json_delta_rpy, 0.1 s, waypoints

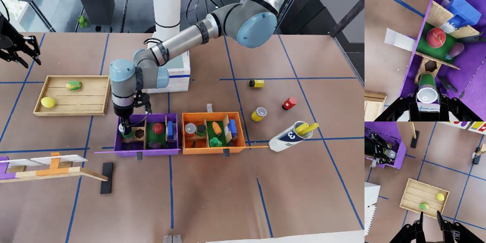R 349 -508 296, 1 0 -100, 32 -95 1, 40. L 537 -209 84, 25 -19 -95, 93 33 18, 53. Camera 850 -8 793, -43 7 -90, 7 100 5

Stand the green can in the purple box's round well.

{"right": {"position": {"x": 0.0, "y": -0.1, "z": 0.0}, "rotation": {"roll": 0.1, "pitch": 0.5, "yaw": 0.7}}, "left": {"position": {"x": 0.4, "y": -1.4, "z": -8.8}, "rotation": {"roll": -2.2, "pitch": 5.5, "yaw": -0.5}, "grip": 0.15}}
